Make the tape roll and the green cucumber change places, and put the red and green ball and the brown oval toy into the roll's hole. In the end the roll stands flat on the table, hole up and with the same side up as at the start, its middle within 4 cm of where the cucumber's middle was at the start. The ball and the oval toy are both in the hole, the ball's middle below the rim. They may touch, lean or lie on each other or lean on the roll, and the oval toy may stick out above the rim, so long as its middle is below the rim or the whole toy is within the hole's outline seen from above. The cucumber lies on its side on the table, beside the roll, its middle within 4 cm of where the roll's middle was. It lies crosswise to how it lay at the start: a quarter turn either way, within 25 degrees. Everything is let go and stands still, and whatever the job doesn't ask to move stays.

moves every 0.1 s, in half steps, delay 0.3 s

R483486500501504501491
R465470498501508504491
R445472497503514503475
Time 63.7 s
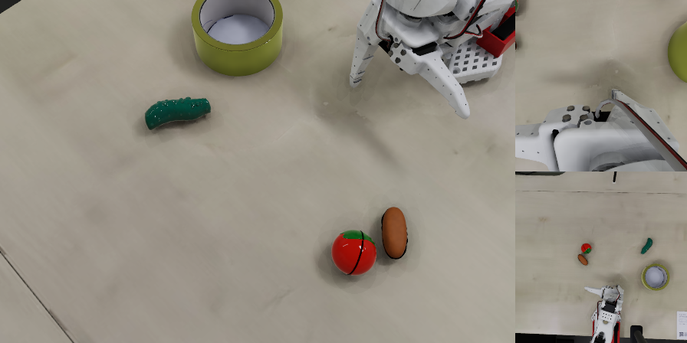C564 R526628335467593482442495581115

R432482499504516499480
R442488500503512497486
R441492499501514499474
R429496499500518497477
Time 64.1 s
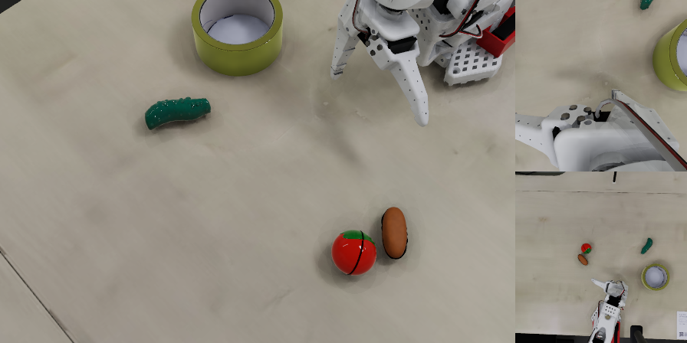C564 R517624336467593487451495587091

R425498497499520496485
R453498498499512499500
R460498499499512499480
R455500499499514496480
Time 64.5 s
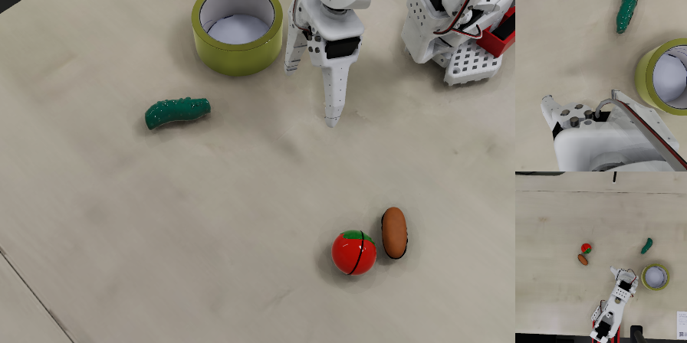C564 R507623336469595491459495591068

R456502500499512496486
R465502501499510496500
R475502499499508496500
R477502500500506497500
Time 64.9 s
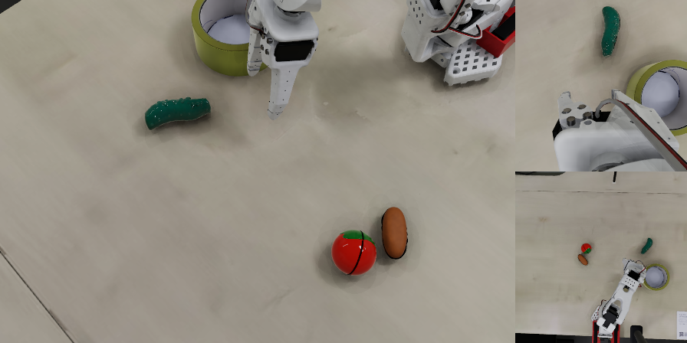C564 R497623335469595493469497595047

R482504501502504496500
R482502501500506497500
R484504501500506494500
R486504500
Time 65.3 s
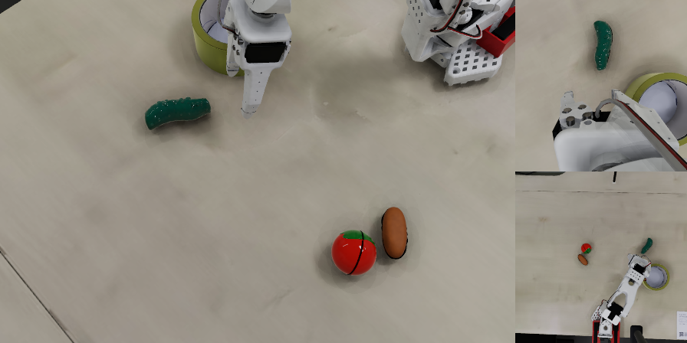C564 R492623335472596494473498596047

R487500495500498503500
R495500491501492504500
R496500493500494503500
R496500496
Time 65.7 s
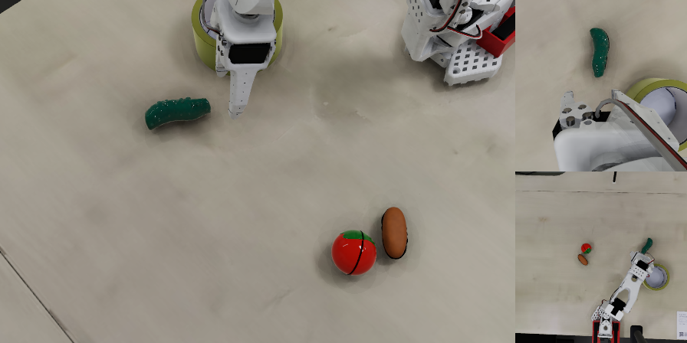C564 R490623335473596495476499597047

R497502497
R497502497
R497502497
R497500497
R499500496
R499502496
R496500496
R496500496
R497500497
R497500497
R497502497
R496502496
R497500497
R497500497
R497502497
R496500496
R496500496
hold
R497502497
hold
R497500497
hold
R497500497
R479504495499504499500
R460508496499512496500
R446516493499514493500
R439520492497516494500
R454526489497510497500
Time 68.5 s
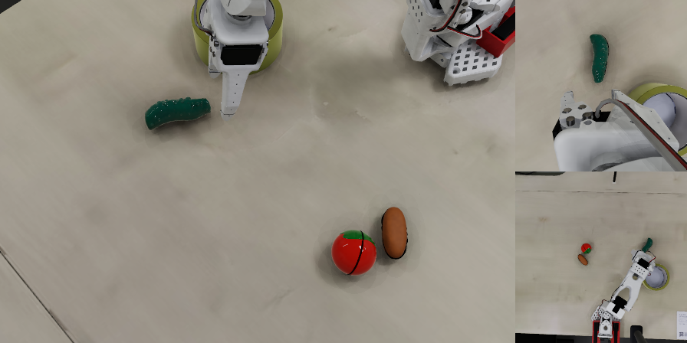C564 R487623334474596495479499598047

R471530481
R481526480497498503500
R484520477498496507500
R492508486498494504491
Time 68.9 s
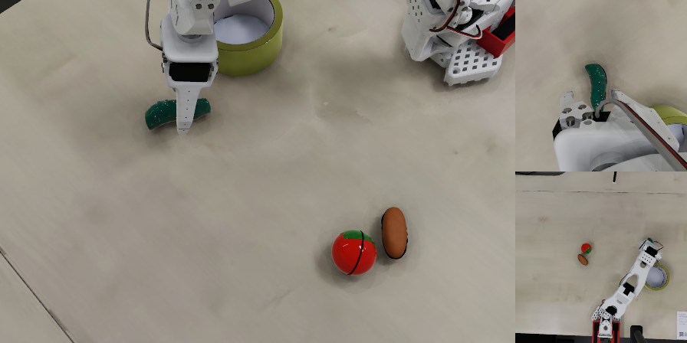C564 R478627333477597496486501599047

R501502499501496499491
R501500501501496499464
R499502499500498503468
R497502497500496503480
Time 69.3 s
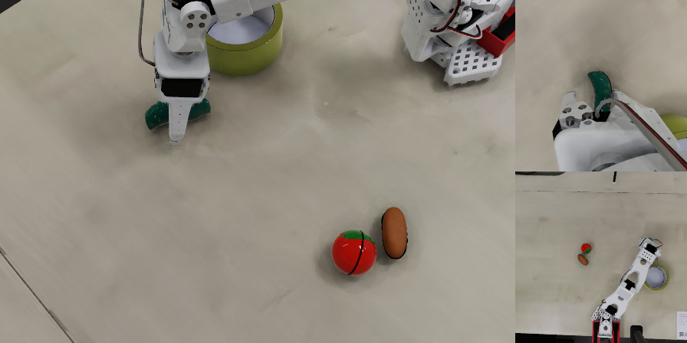C564 R476630331477597495487502599042

R499502496500496500487
R502504496500498500487
R499502496500498503487
R509490497501496499490
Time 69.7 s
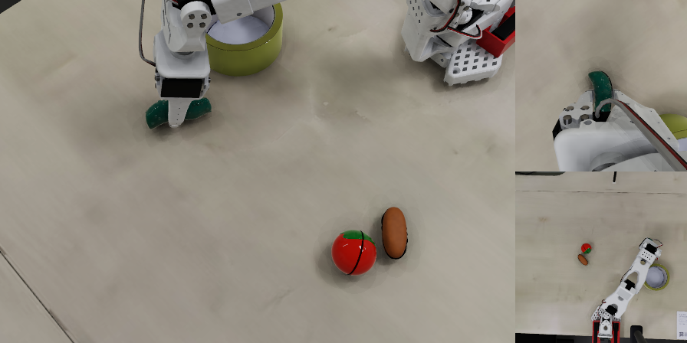C564 R477630331477597495487502599022

R518478499
R520464495500494500490
R526462492501492499490
R513478496
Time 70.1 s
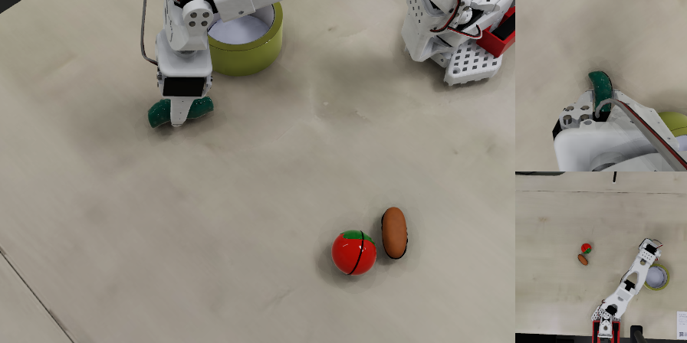C564 R478628332477597495487502599022

R501494501500498503490
R497500508500502500490
R496498507
R496498504
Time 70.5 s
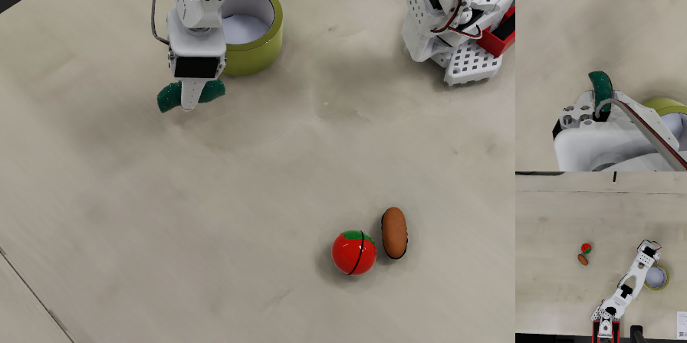C564 R481623332478597495486502599022

hold
hold
hold
R511496495494512506490
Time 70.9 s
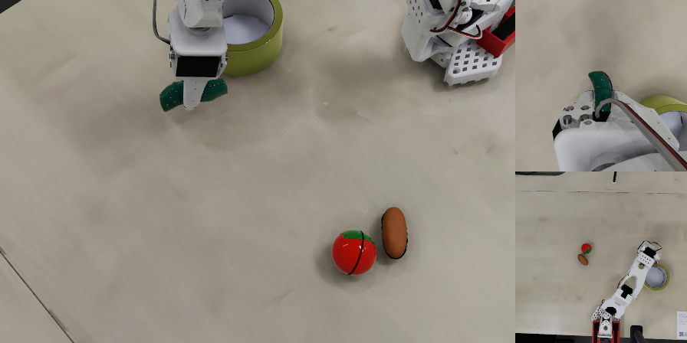C564 R481624332479598496486501599022

R526494489489524508490
R538498488489530505490
R547502488489528500490
R547500491489530500490
R545502495490530498490
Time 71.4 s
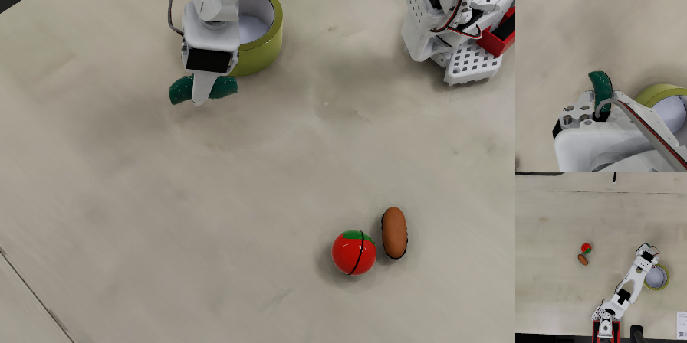C564 R485622333476597495499505600022

R545502495489530500490
R545502495489530500490
R544506497489530500490
R544510497487530498490
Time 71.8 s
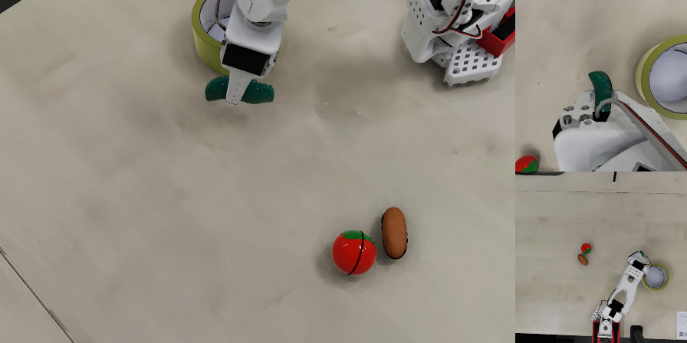C564 R494623333475597493523513597022

R535518497490524498490
R524522496492518500490
R517518495494512500490
R511516495
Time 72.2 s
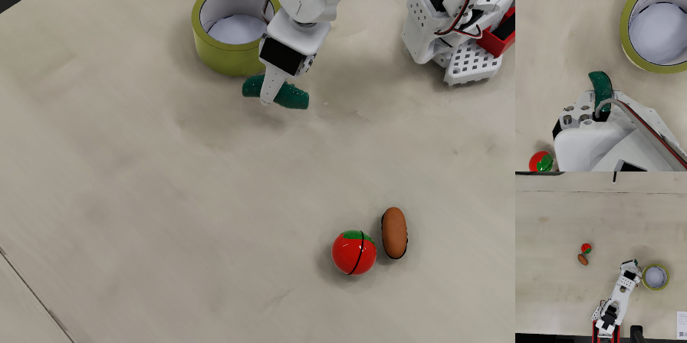C564 R504625333474596492547520586022

R506516494499498499490
R504516496
R504518496502498496490
R506516497503498494490
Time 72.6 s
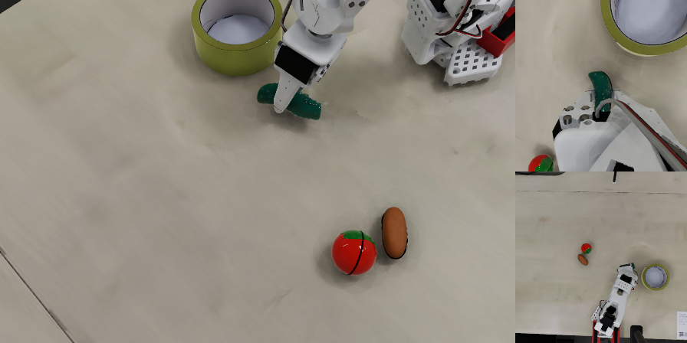C564 R506628333474596491552522582022

R500504497501498499515
R494494497498498504515
R496496498500498503512
hold
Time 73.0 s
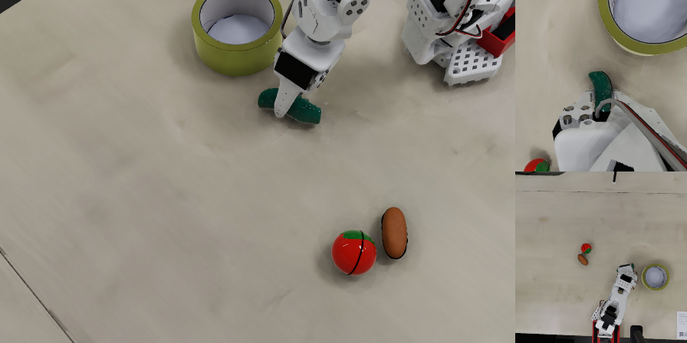C564 R506630333475597492553521582022

hold
hold
hold
hold
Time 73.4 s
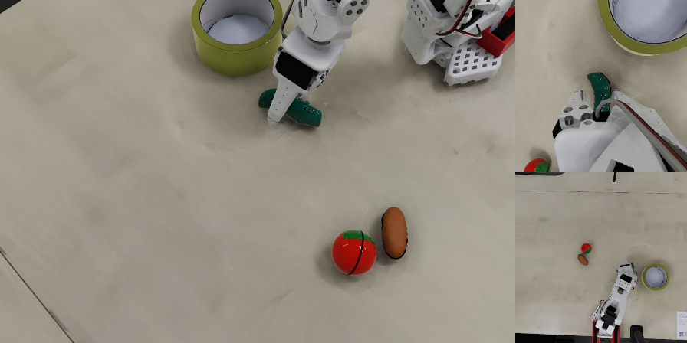C564 R506630333475597492553521582035

R506484506
R511468512
R510452516506488503500
R505446520508476506500
R492456524511472506500
R485470528514470500500
R477484531516470496500
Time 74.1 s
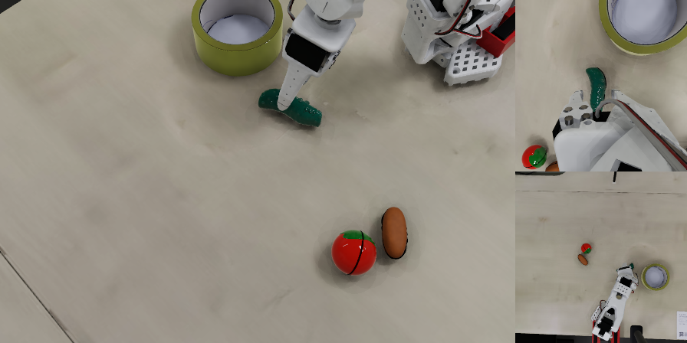C564 R508622336475596493543518588035

R473494529516468496500
R470498529514468497500
R471502528511472497500
R481502518509482497500
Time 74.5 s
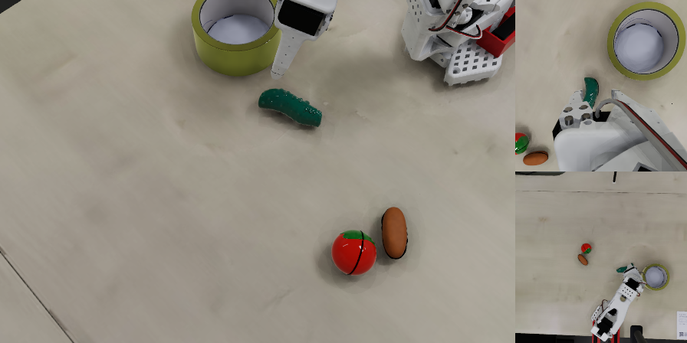C564 R503617341475597497520508598035

R481502512506488500500
R480504511504490502500
R481502510503492503500
R484502510503492503500
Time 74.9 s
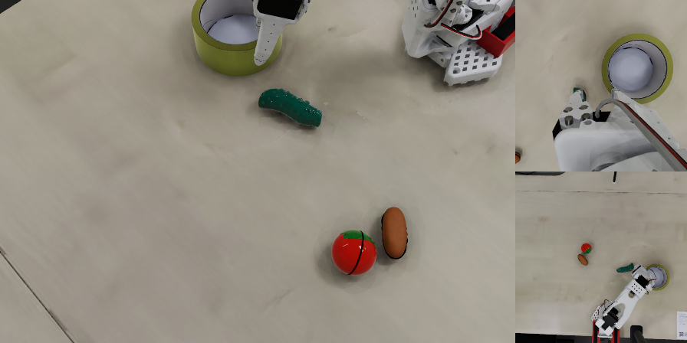C564 R499617345476597499504502600035

R484502510503492503500
R487502507503494503500
R496500501500498500500
R506502497
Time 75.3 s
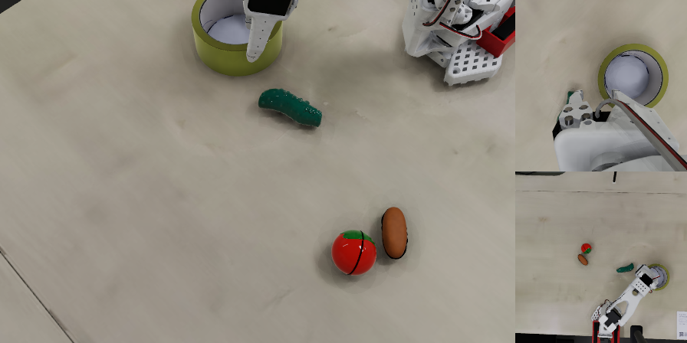C564 R497618346476597500497499600035

R506502497
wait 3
R497520494500496497500
R496536490502490496500
R497532491502492496500
R499526490500496497500
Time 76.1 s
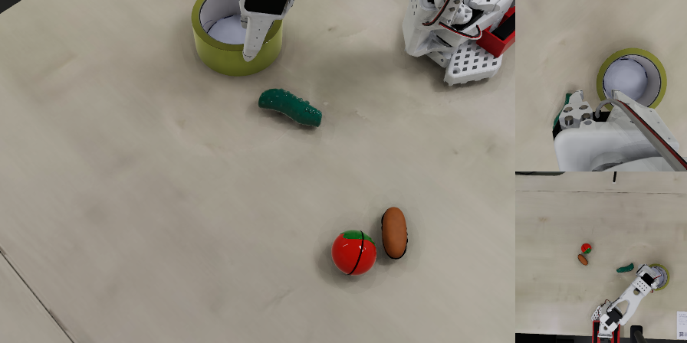C564 R496618347475597500495499600035

R496526490
R497524491500500497500
R500518494
R499516493499502499500
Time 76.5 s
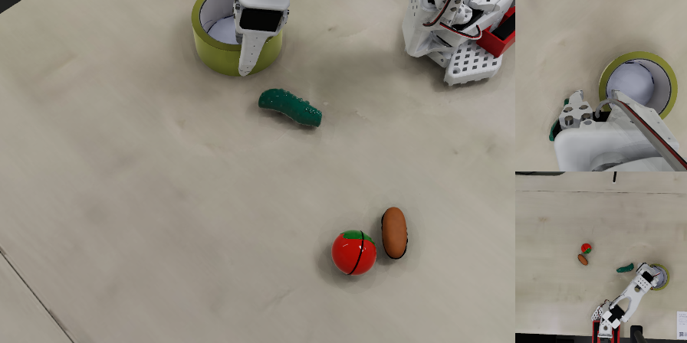C564 R494623346476597499492499600035

R500516492499504499500
R500514494
R499504499500500500492
R494494503500500503492
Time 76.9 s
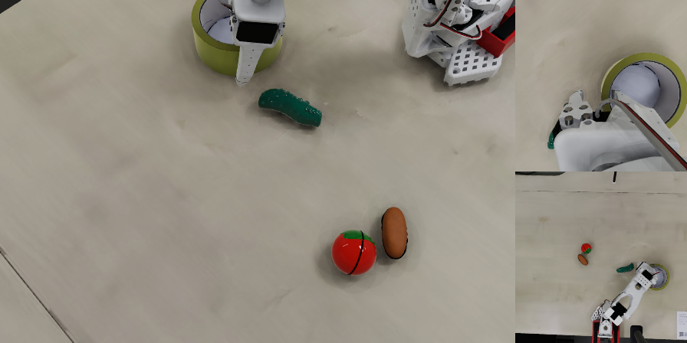C564 R494627345476597499493499600035

R497494503500500500468
R499498501500500500472
R497500500499500501484
R499500499500500500490
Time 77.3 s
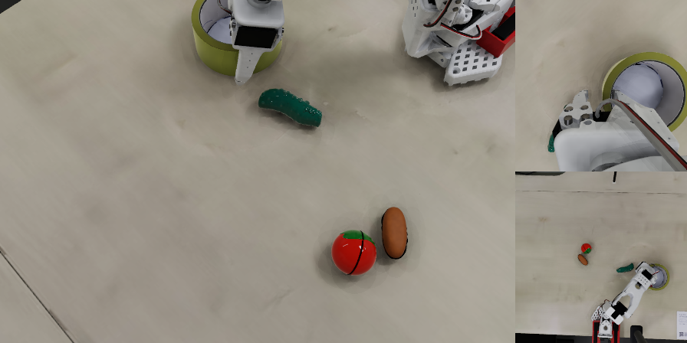C564 R494628345476597499494499600023

R499498499500500500490
R499498499499500501490
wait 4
R497482497500498503490
R494464497
R488460476499490501490
R473460451497484506490
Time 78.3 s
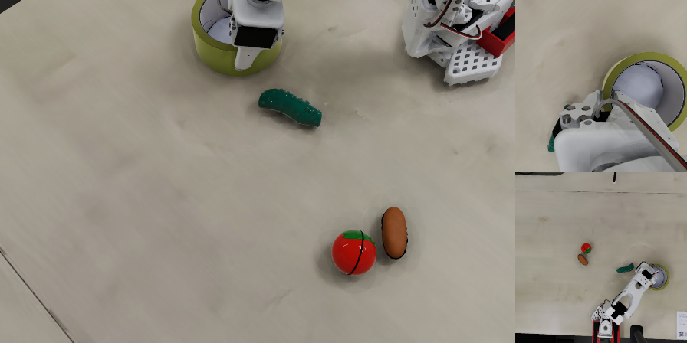C564 R494627345477597499493499600012

R472478433497476503490
R472492433499478499490
R477494450499484501490
R476494451498484504490
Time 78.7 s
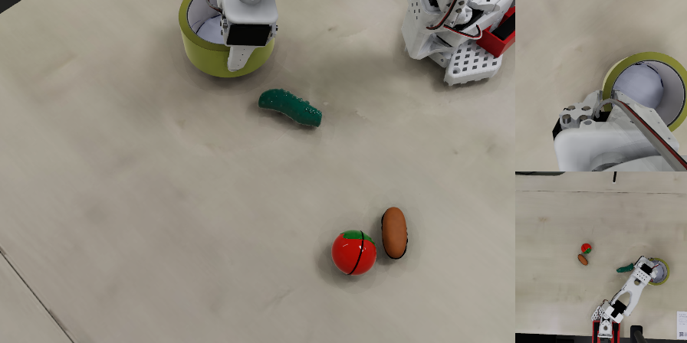C564 R492622339479598497485500599012

R472498441500480503490
R473502437500476503490
R474504447500478506490
R482512464498482507490
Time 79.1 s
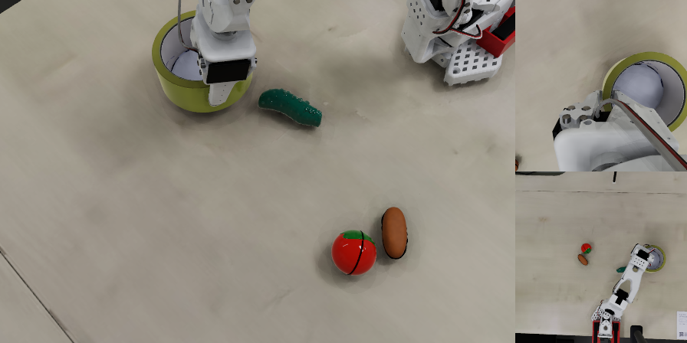C564 R487623328482598495472500596012

R484516477498486510490
R493522490498492504490
R500520494499498501490
R500506500499502501517
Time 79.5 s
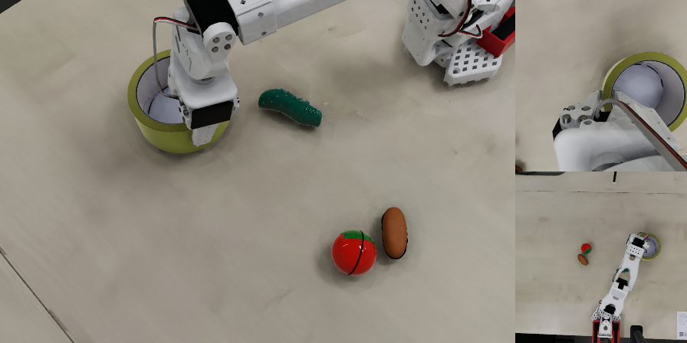C564 R484626320483598493461500592012

R497494503499504501517
R496472510498506504514
R494456517498508504500
R501446518498508504500
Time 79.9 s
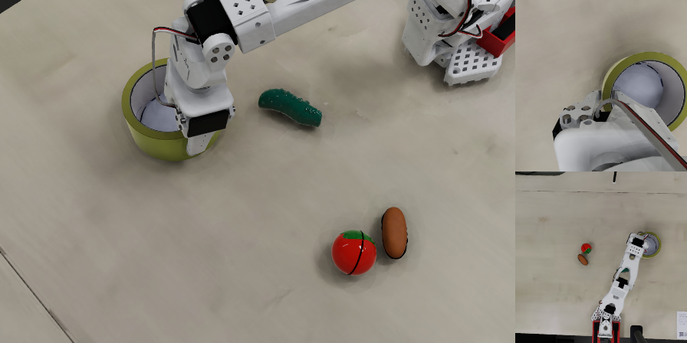C564 R482628319480598492460499592024

R504444518499508501500
R504468510
R501496501500500500500
R503508497
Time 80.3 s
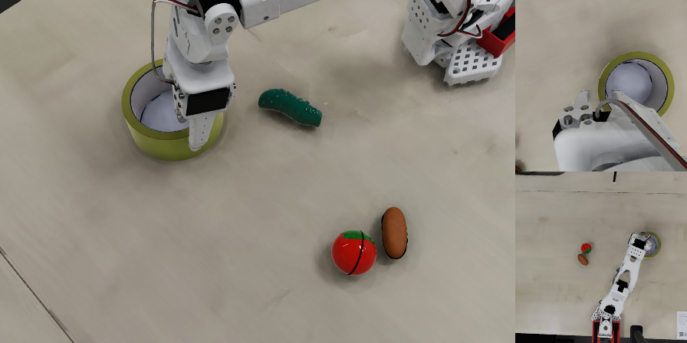C564 R483620321478597492462499592027

hold
hold
hold
hold
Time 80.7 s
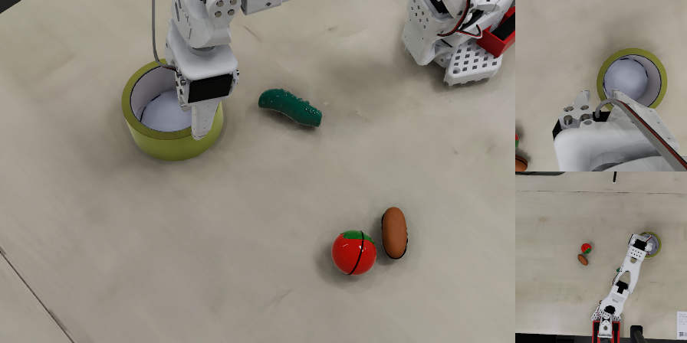C564 R483618322479597492462499593027

hold
R517498489501486504500
R536496477500472508500
R552500470501462507510
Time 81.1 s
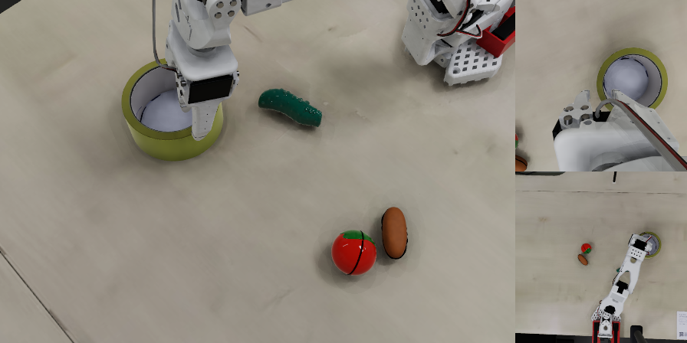C564 R483618322479597492462499593027

R559504474503460506510
R560506476503460506512
R560506476503460506507
R560504476501460504508
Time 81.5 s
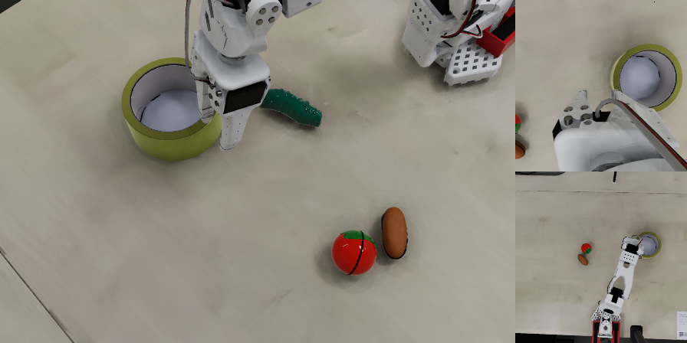C564 R492618317475596487444497583035

R560504476501462504506
R560504476500460506500
R559506474500460506500
R559508474500460506500
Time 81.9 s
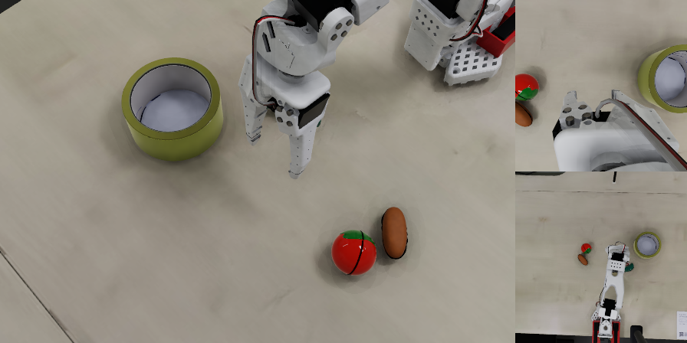C564 R504619312476595481424493565045

R559508474498460504500
R556510477498462504500
R547508480498468504500
R536508485500474503500
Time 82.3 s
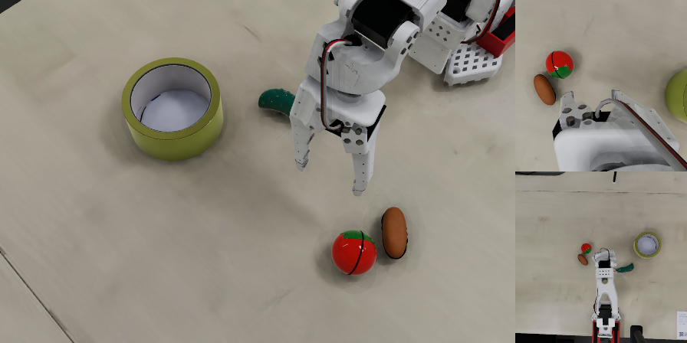C564 R514620307478594475411491545047

R529510489501480501500
R523512492501484501500
R519512493503486500500
R517510495503488500500
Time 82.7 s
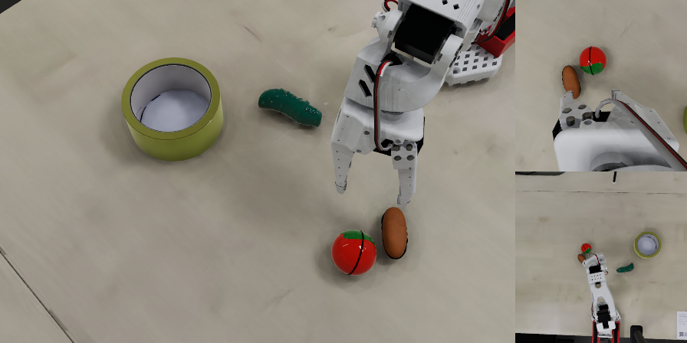C564 R523622303482593469404489525047

R516510496503490500500
R514512497503490500500
R506504500501496499500
R497496500500504500500
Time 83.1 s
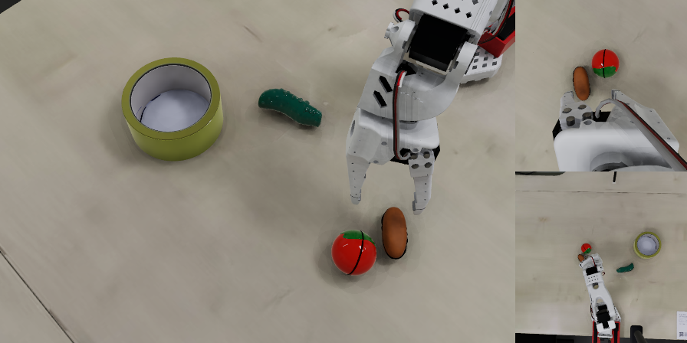C564 R526623302483593467402489519047

R497496500
hold
hold
hold
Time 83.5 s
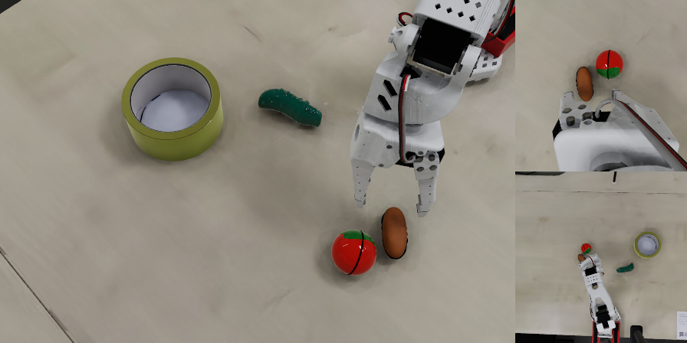C564 R526623301483593466402488518047

R514514495503486500500
R530526488503474503500
R527532488503476503500
R517534489503486500500
R510528493501496499500
R509522497502504496500
R501508499500504497495
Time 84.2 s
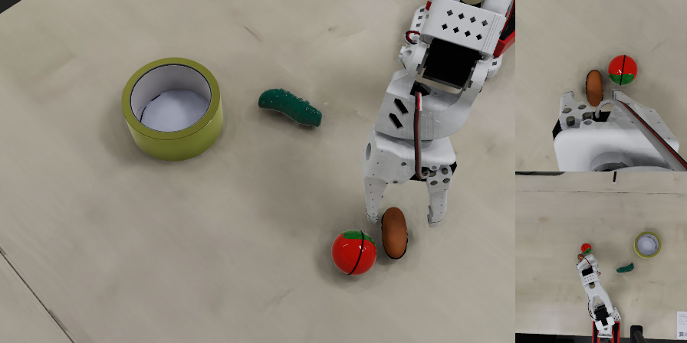C564 R530628299485592464401487507047

R496498498500500500495
R497496497501498501464
R499498499500498500467
R500498497499500501478
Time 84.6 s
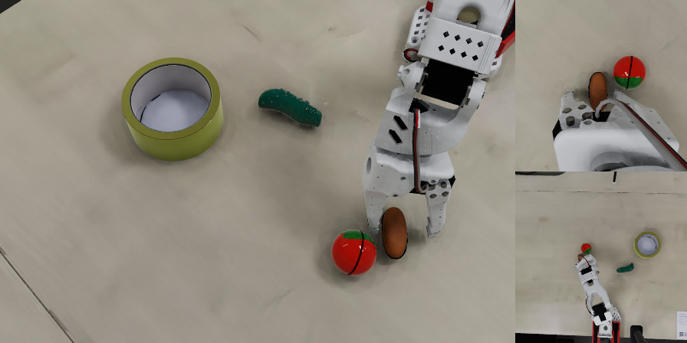C564 R530630298486592464401488508043

R500500500500500500488
R500500500500500500488
R500500500500498500488
R500484497499498501490
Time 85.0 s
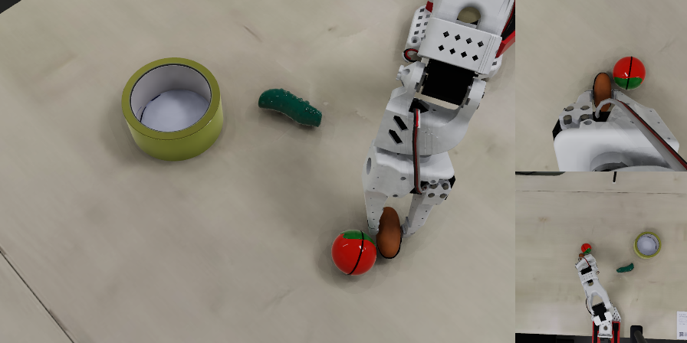C564 R530630298486592464401488508023

R499468496
R499456496
R500454497
R500478500
R500500500500500500490
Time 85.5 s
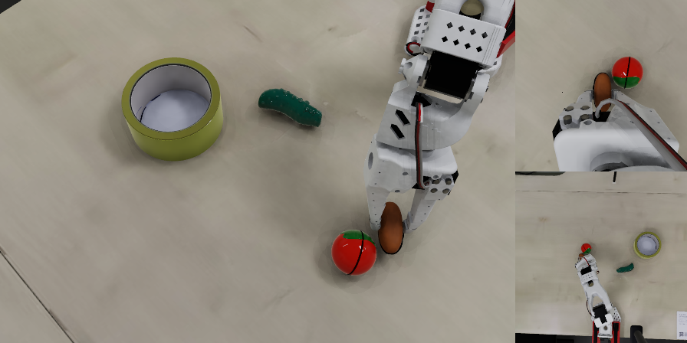C564 R530627298486593465401488508023

R501504501
hold
hold
hold
